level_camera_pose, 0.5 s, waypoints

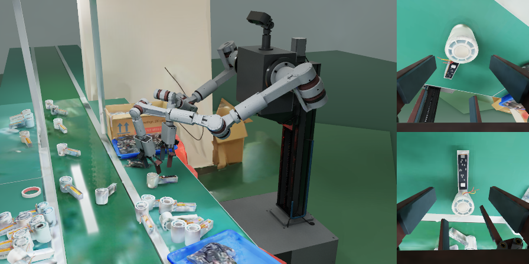R -152 777 1697, -12 99 -6, 45 0 -90, 77. L -208 797 1670, 17 95 26, -74 -5 68, 77. Camera 880, 0 34 94, 100 0 0
R462694674488599494545500410077 L448699668517595526426495568077

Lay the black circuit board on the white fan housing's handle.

R462694674488599494545500411078 L448698668518595527426495567078
